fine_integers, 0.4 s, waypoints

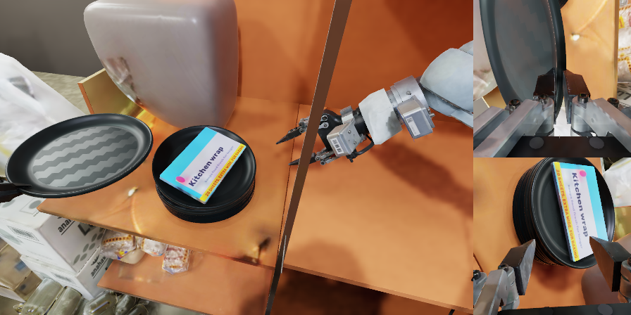R 458 -179 190, 46 64 -62, 52 37 77, 53. L 509 296 211, 57 -57 -59, -42 42 -80, 7. Camera 115 66 519, 71 -27 -64, -36 -93 0
45767,-17905,18999,10853,24435,12738,5301,50875,29596,21076,-9654,23386,-11757,665

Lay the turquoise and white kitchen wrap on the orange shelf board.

52273,-9884,12901,8297,22447,12567,4305,50879,29609,21084,-9655,23381,-11765,0
